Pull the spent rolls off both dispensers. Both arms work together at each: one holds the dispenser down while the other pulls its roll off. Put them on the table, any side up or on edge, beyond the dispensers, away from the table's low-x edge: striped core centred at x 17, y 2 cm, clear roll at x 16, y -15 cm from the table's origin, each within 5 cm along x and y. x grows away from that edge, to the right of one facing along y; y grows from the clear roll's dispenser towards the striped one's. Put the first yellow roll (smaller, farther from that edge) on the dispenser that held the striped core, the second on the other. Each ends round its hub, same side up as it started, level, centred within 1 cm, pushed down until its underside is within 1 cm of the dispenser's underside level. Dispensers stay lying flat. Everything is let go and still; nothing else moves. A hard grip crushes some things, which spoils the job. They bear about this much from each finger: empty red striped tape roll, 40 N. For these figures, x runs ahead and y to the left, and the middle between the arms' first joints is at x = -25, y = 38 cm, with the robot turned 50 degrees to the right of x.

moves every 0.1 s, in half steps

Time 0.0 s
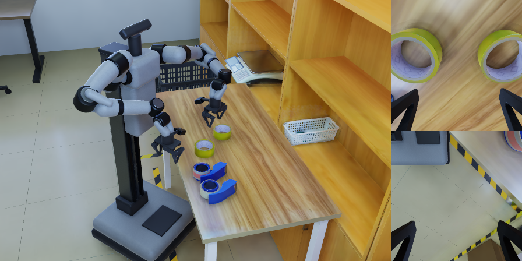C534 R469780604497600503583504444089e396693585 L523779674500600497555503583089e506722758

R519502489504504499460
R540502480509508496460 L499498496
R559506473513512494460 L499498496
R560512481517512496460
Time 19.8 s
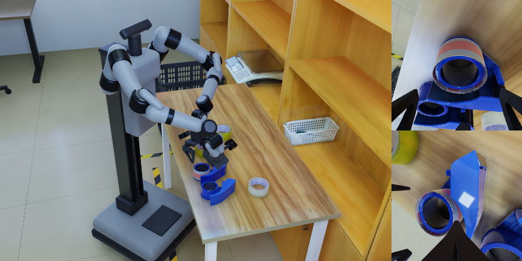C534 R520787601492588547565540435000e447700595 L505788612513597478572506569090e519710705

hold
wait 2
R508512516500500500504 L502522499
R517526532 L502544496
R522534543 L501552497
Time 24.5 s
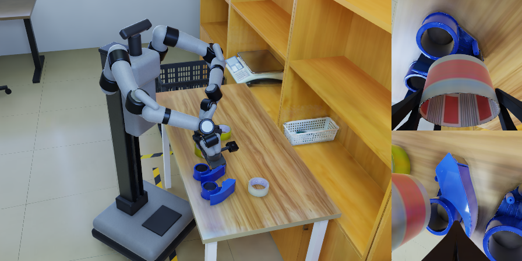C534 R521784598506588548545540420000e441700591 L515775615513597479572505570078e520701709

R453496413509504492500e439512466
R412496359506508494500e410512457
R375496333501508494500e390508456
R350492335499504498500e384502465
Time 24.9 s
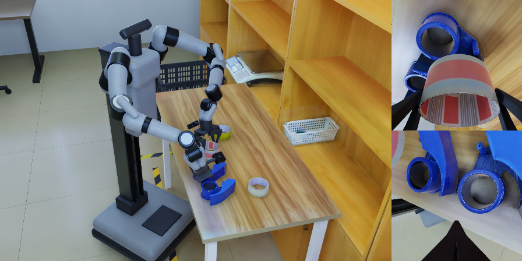C534 R504781573512585552545541421000e426701584 L515775615513597479572505570078e520701709

R334486347493500504500e389494476
R337480369490498509500e402486487
R360480404491496511500e423484494
R409486443494496509500e453490498
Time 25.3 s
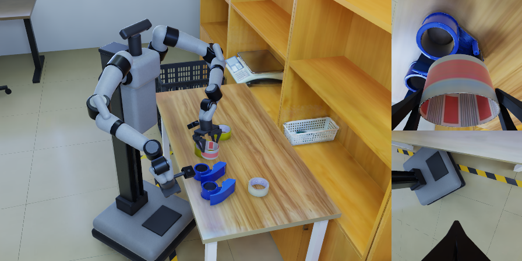C534 R474777548507588546543539419000e408699581 L515775615513597479572505570078e520701709

R466494482e483496500
hold
hold
hold
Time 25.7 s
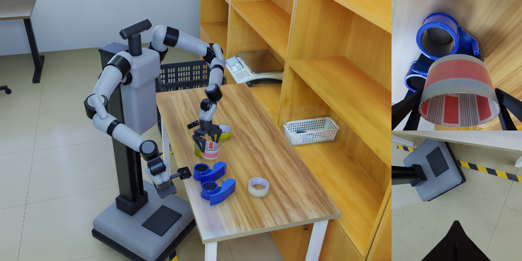C534 R471777547506588546543540419000e406699581 L515775615513597479572505570078e520701709

hold
hold
hold
L515502497499498498500e500502500
L551506490495496496500e501510497
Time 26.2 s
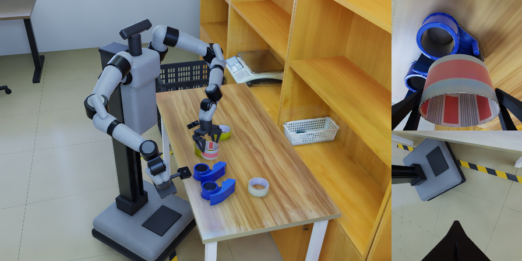C534 R471777547506588546544539419000e406699581 L515775615513597479572505570078e520701709

L596516486494496492500e503520493
L641528494495490489500e502528492
L650540515499488491500e502530492
L640550536504488495500e502532492
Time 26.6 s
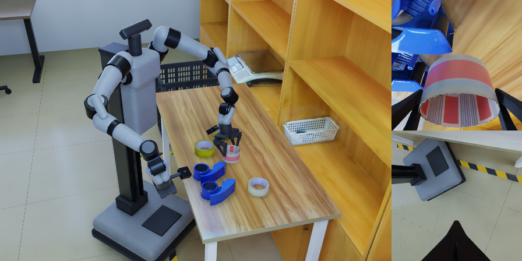C534 R471777547506588546544539419000e406699581 L543780615521595477568503573078e520706707

L617554549506488498500e500532493
L585550547506490501500e500526493
L549536537506494501500e499516496
L519514514e501508497
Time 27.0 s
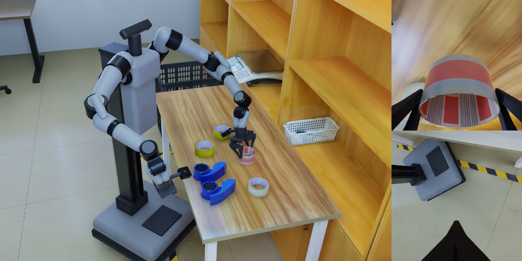C534 R471777547506588546544539419000e406699581 L558789624523596482564499577078e520710706

L506500501
L503498498
L507500503
L508498502
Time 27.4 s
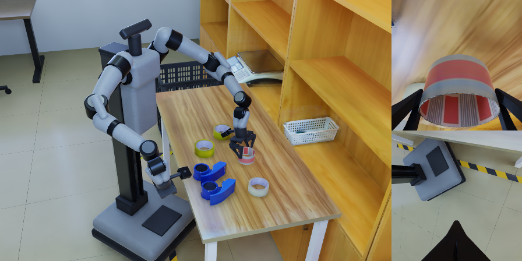C534 R471777547506588546544539419000e406699581 L558789623523596482564499577078e520711706

L508498502
hold
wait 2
L500522500
L500542500
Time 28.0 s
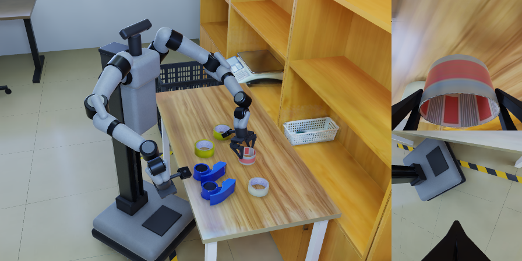C534 R471777547506589546544539419000e406699581 L558790623523595481565499576078e520712705

L497560502
L497562502
L500546500
L499534498
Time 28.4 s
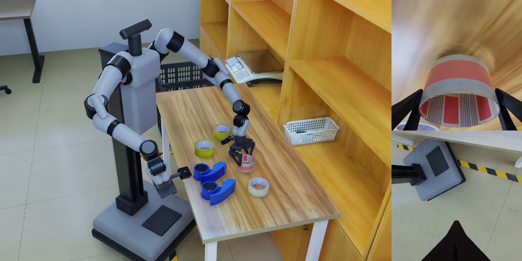C534 R471777547506589546544539419000e406699581 L558801624522596482565499576078e519717703

L503522498
L503518498
L502510499500496500514
L503504501500496500510
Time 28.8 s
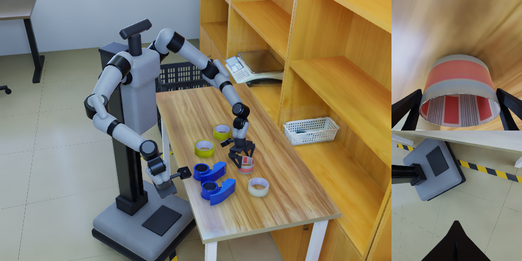C534 R471777547506589546544539419000e406699581 L558803623522596482565499576084e518718702

L503500501500498500506
L504496502
L501472504
L499450506
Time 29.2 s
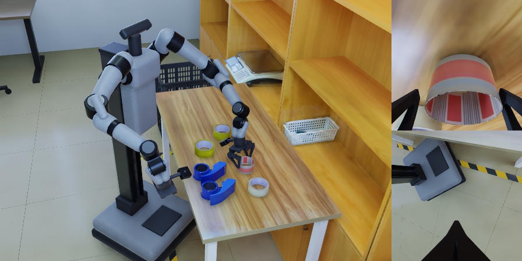C534 R471777547506589546544539419000e406699581 L557800623521596481564501577087e519717704

L501434516499498498494
L498438530501498497494
L502470528503498498488
L508494516502498499488
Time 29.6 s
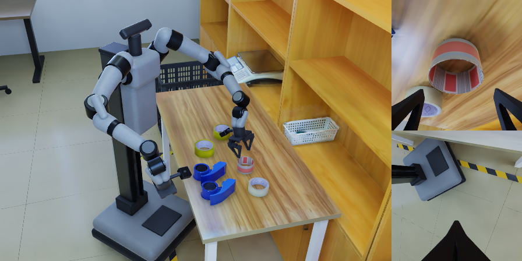C534 R471777547506589546544539419000e406699581 L556790625522596481565500576074e520711709

L504504507500498500488
L503504505500498500491
L501504504500498500494
L499504503
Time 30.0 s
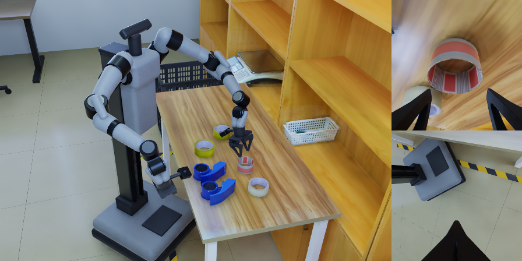C534 R471777547506589546544539419000e406699581 L556790626522596481564500576061e520711710

L501504504
L501502504
hold
hold
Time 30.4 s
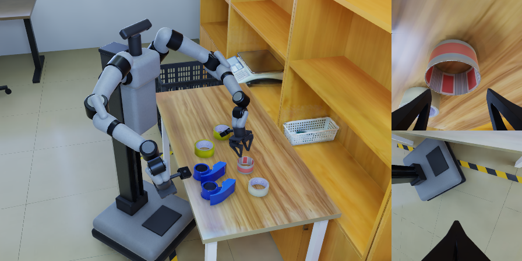C534 R471777547506589546544539419000e406699581 L557790626523596481564500577061e520711710

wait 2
L502500506501502497500e501496504
L506500527503504493500e500486522
L510502558505506487500e501470545
L514498589505508482500e498454569
